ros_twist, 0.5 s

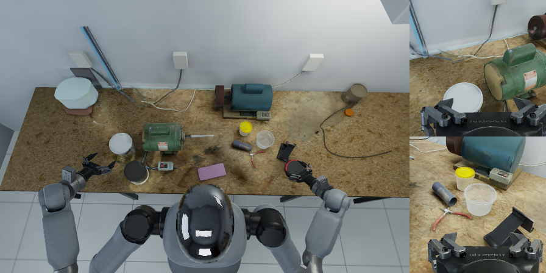R 311 -460 142, 71 37 -60, 51 -86 8, 90. L 298 476 287, 75 -28 -61, -35 -94 -1, 102. Camera -26 3 1336, 38 0 -92, 2 -100 0

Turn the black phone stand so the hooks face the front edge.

right_twist: {linear: {x: 0.037, y: -0.013, z: 0.005}, angular: {x: -0.39, y: -0.02, z: 0.59}}
right_gripper: {position: 0.090}
left_twist: {linear: {x: 0.000, y: 0.000, z: 0.000}, angular: {x: 0.00, y: 0.00, z: 0.00}}
left_gripper: {position: 0.102}
